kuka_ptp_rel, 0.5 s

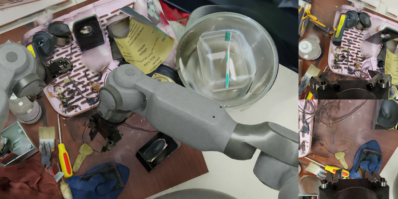R joints -28 78 -20 71 149 16 75, 402 59 118, -14 38 -92, -94 -35 0, 41. L joints -1 -61 49 -68 -144 28 -59, 578 100 197, 15 -17 -97, 32 -92 21, 94. Camera 146 8 1365, 25 -10 -96, -36 -93 0

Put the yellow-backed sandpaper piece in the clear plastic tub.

R: PTP_REL {A1 2.08, A2 6.57, A3 -3.32, A4 -10.93, A5 0.62, A6 -1.85, A7 -5.59}
R: GRIP(39.6)
L: PTP_REL {A1 -1.58, A2 0.21, A3 2.71, A4 -0.07, A5 -1.48, A6 -0.84, A7 1.12}
L: GRIP(94.0)
